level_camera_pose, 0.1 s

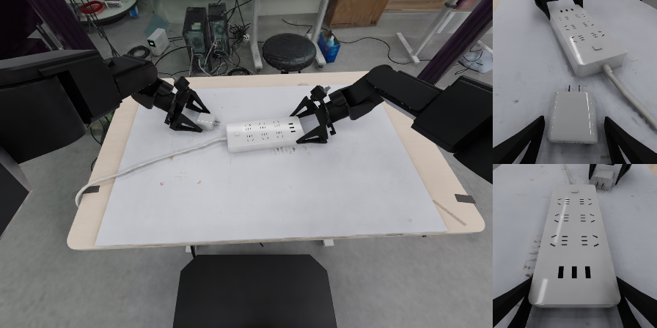R 142 448 373, -84 54 -12, -14 0 99, 84. L -134 452 409, 83 52 -20, -23 -1 -97, 67. Base. Camera 469, 0 87 50, 100 0 0
R536612343416554488486500599084 L467613352583552480477499403067 B500500500

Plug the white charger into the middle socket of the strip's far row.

R536612343416554488486500599065 L467613352583552480477500403068
